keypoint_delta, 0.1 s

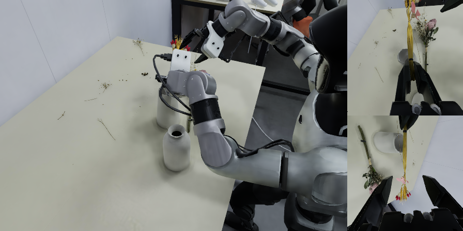R 49 372 647, -69 72 6, -72 -69 4, 61. L 0 423 556, -10 63 77, 98 20 -4, 8. Camera 606, 0 70 71, 100 0 0

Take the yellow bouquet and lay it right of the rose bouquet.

R493507499495497499502503499 L502496501490497502506500501
